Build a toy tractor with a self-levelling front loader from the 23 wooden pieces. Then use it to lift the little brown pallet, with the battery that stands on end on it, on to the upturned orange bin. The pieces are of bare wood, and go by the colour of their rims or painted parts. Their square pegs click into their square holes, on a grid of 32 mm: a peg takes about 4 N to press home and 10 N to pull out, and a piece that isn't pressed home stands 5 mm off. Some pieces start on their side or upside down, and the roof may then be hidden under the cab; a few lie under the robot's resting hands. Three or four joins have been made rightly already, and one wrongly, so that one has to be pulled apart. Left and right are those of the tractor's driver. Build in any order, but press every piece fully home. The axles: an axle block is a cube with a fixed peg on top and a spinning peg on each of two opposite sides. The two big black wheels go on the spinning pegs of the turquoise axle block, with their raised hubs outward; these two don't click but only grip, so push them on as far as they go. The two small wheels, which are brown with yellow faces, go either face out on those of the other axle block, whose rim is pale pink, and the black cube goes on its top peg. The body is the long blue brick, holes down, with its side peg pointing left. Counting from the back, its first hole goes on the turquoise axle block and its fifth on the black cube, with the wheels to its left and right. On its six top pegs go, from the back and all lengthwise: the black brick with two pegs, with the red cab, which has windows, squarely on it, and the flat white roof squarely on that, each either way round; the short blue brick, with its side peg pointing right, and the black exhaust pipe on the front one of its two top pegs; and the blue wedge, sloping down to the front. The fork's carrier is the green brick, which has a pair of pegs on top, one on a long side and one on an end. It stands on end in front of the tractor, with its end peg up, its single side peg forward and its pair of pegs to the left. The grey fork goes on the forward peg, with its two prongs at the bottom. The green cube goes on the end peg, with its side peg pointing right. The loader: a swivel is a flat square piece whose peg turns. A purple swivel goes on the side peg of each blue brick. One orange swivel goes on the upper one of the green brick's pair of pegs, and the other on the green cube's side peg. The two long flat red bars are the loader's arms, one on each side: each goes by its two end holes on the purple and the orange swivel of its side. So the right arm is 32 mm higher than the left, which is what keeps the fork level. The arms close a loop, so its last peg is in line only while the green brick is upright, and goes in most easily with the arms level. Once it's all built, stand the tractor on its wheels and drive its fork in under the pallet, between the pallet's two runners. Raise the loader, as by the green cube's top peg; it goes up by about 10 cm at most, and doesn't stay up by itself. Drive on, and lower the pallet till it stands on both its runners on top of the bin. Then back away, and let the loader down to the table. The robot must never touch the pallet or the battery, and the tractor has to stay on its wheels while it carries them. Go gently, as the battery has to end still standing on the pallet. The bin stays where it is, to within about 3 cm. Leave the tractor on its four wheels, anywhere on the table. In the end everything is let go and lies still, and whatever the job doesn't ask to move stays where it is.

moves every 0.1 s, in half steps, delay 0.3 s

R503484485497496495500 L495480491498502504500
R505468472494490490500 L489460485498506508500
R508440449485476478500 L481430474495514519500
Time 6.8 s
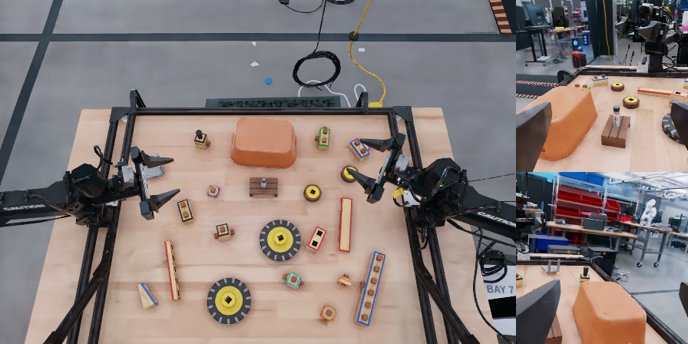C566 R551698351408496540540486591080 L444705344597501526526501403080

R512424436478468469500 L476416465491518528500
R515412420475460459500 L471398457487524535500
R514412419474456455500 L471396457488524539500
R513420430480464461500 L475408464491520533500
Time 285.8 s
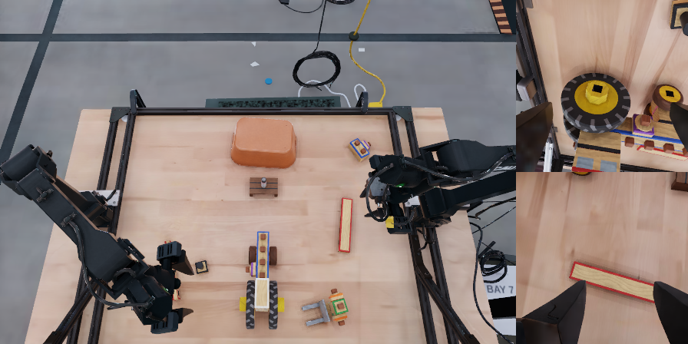C566 R557709317457590490487505599045 L455714268539592493484514598079

L393568501506478538500
L417570503507482528500
L455562502506490515500
L482550501503496505500
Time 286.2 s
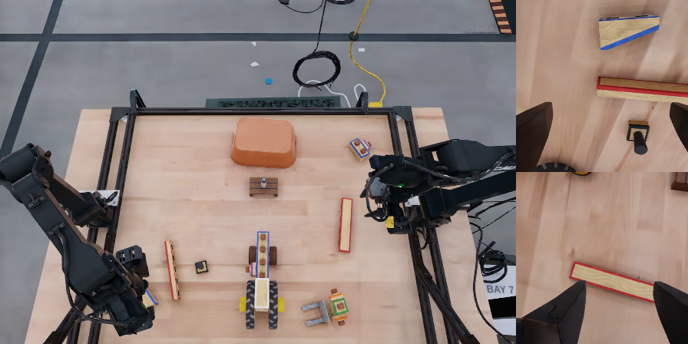C566 R557709317457590490487505599045 L429725269507600498463505593079

L498526501
L498510501
L500500500
hold
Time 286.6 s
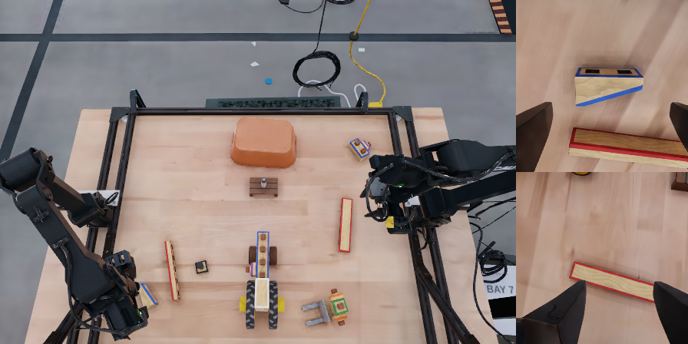C566 R557709317457590490487505599045 L421736269498600501456498590079

hold
hold
hold
L496522498499502503500
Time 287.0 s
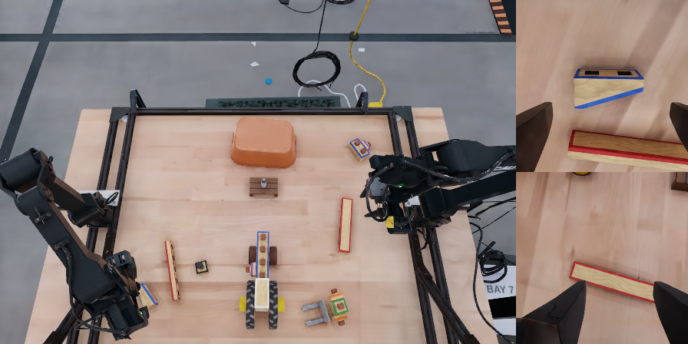C566 R557709317457590490487505599045 L421737270498600501456498590079

L494542497
L495560498
L499566498500502500500
L500556500
L500540500
L500518500
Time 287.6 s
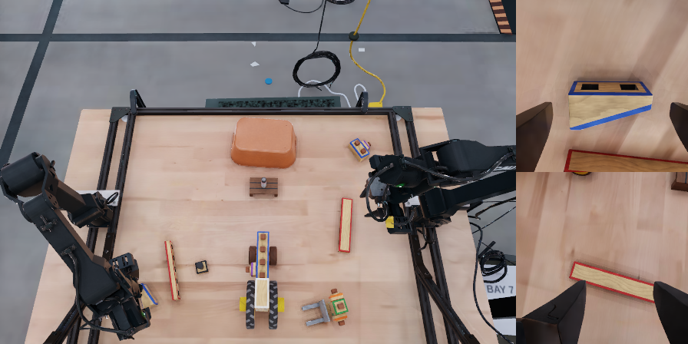C566 R557709317457590490487505599045 L420745269496600501457498590079

L500506500
hold
hold
R482498508498492501509 L500500500500500500460
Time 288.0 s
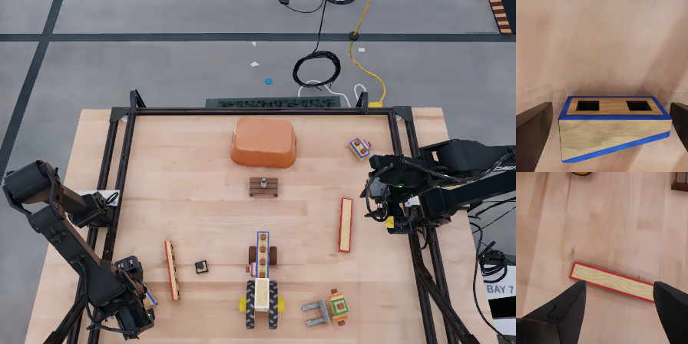C566 R557709317457590490487505599045 L420752269496600501458498591079

R463496516498484504509 L500500500500500500460
R429496529494466506505 L500500500500500500460
R405498535491452508500 L500500500500500500460
R390498541488438516500 L502500499500500500460
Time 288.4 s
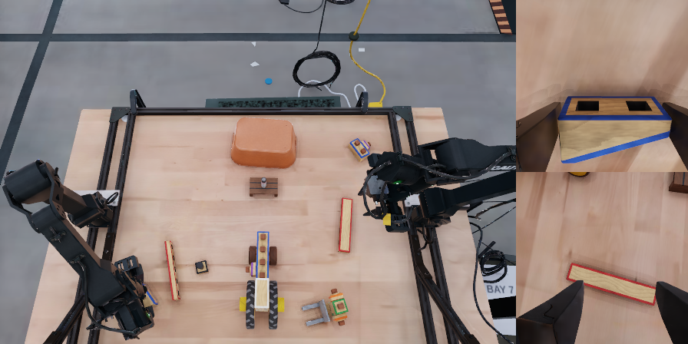C566 R555708319457589489485505599051 L420752269496600501458498591065

R386498542487428526500 L500500500500500500460
R389498540486430536500 L499480498
R393496538487432546500 L500460500
R391496534488440555500 L523438517487498498490
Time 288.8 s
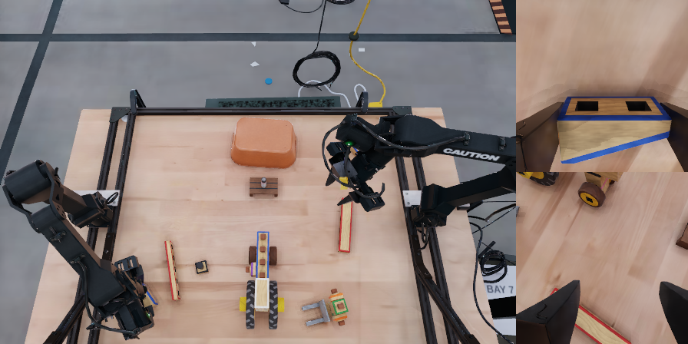C566 R537708325458585467451510587053 L420752269496600501458498591063

R390496533491446560500 L543430535479498496490
R387500527493456564500 L572436558466498489490
R383502520493462564500 L587446573460500481490
R401510499495474551500 L596458581455500470490
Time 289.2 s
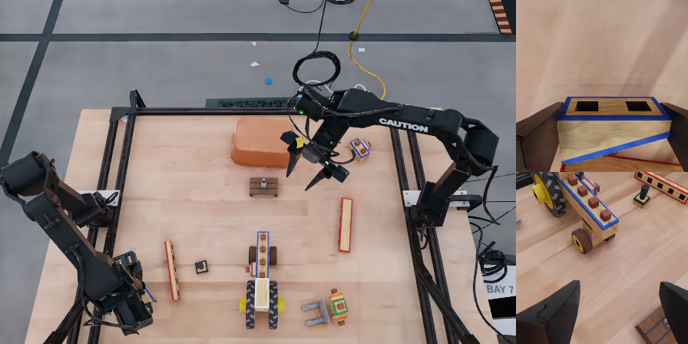C566 R517708332454565440417494556053 L423743271497600496457502590063

R420514481498484538500 L600460579456500458490
R449516471498494517500 L599464582464500445490
R468514472 L600464584471500436490
R486508483 L597466583483500429490
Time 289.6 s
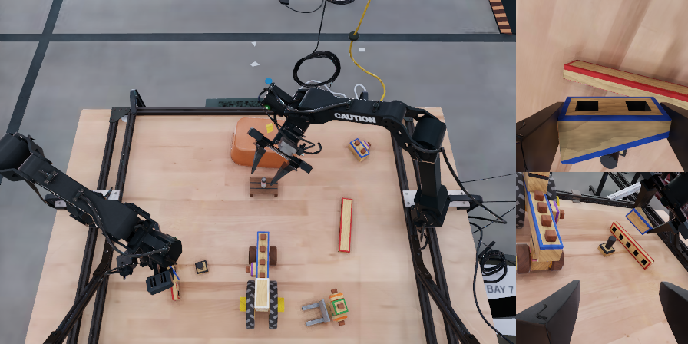C566 R496711335449543426415463538053 L440732285512594468459534585063

R496502493 L598466584493498426490
L592470581504498431490
L589472580512496436490
L578476569515496450490
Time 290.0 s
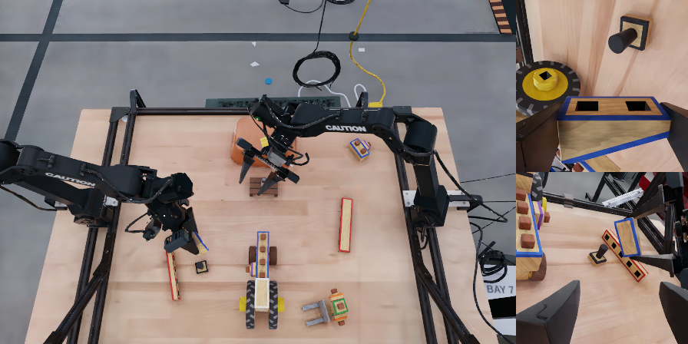C566 R491713330448540424416460537053 L459725301549572452481563575063

L566480559514494464490
L549484541512496477490
L534490531507498484490
L518494515503500494490
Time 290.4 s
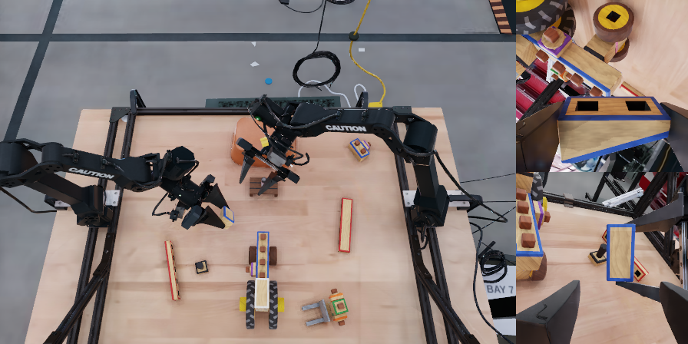C566 R491713330448540425416460537053 L476720316576549457505561579063

L506500506
hold
hold
hold
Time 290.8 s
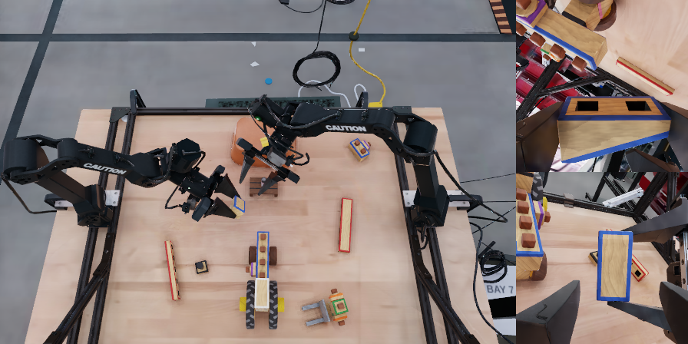C566 R491713330448540425416460537053 L482719321580544460509557582063

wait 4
R488510484501500497500
R479520466501502497500
R469524453
R465526451
R468518460
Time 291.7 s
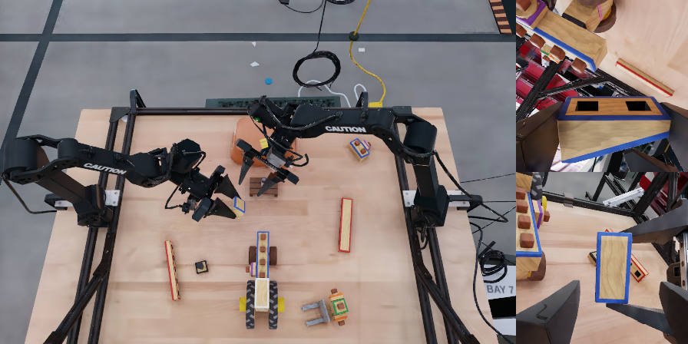C566 R490714328448540425416460536053 L482719321580545460509557582063

R476514470
R489508488
R496504498
hold
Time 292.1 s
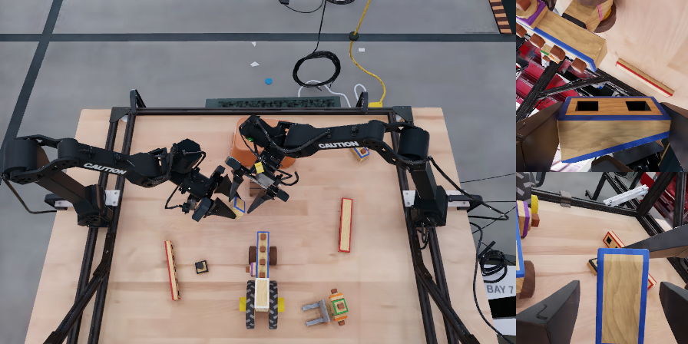C566 R483718319448541425416460537053 L482719321580545460509557582063

hold
hold
R500500500499500498460
R500502500500500500460
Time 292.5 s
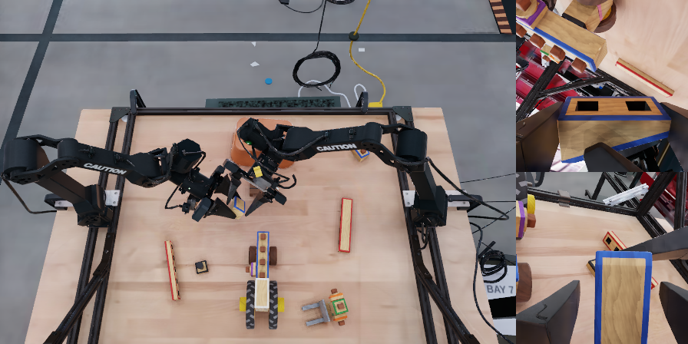C566 R482719318448541425416461537053 L482719321580545460509557582063

R500500500500500500460
R500500500500500500470
R498498501500500500470
R500498500500500500470
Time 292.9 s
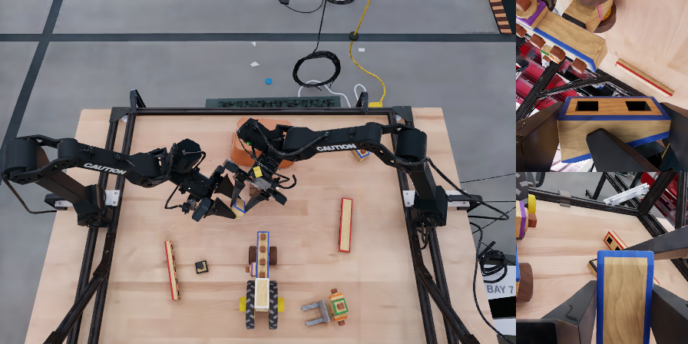C566 R483719318448541425416461537031 L482719321580545460509557582063

hold
hold
hold
hold
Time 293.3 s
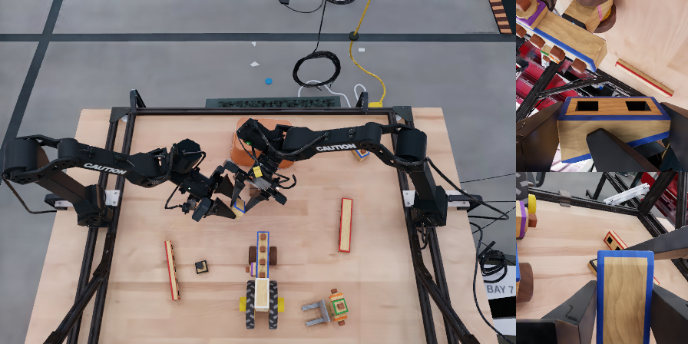C566 R483719318448541425416461537031 L482719321580545460509557582063

L500500500500500500515
L500498500501500497515
L500500500500500500514
hold
hold
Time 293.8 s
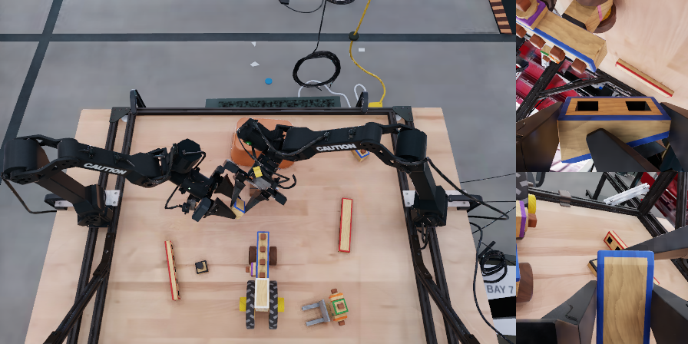C566 R483719318448541425416461537031 L482719321580544460509557582069

hold
hold
hold
hold
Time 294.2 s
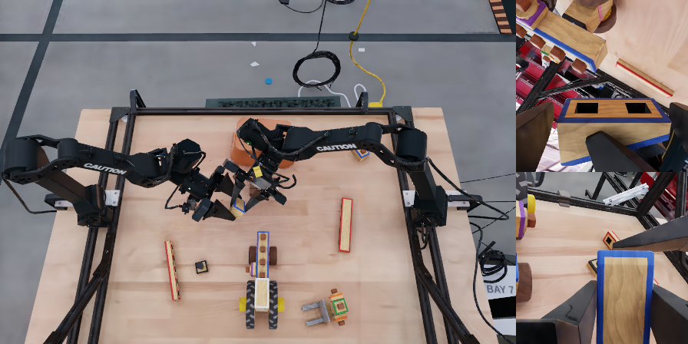C566 R482719318448541425416461537031 L482719321580545460509557582077

L482492508
L464484518
L446476526489492509500
L437472527479486516500
R511492482505498493490 L443478521461474529500
R523484468509498483490 L453486510448466538500
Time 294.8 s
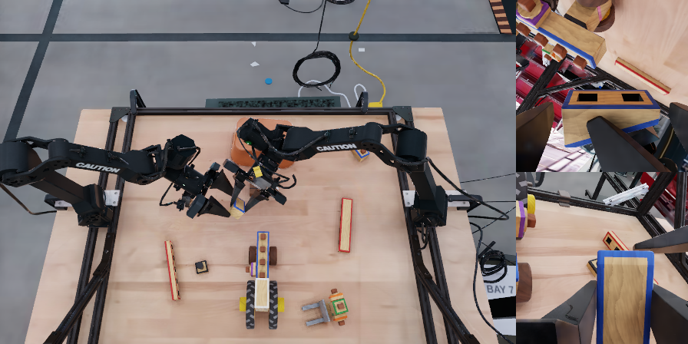C566 R482719318448541425416461537031 L477717323580545460508557582077

R539474448522492467490 L463488503444460543500
R550472437535488453490 L465486504446456542500
R557474431545478449490 L468490500446454542500
R557480433548472450490 L469492499447452539500
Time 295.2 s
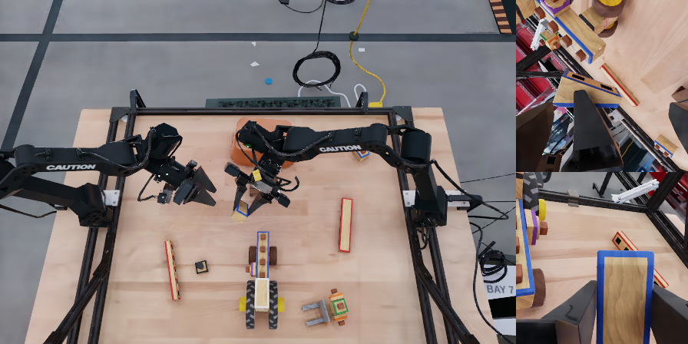C566 R485717314452549427412466534031 L468712327577551463480576562077

R549504445543470458490 L469492499448450538500
R541522454535472464490 L469492499450448538500
R520536475520484479490 L469494497452446537500
R508540491510492490490 L470492496452444537500
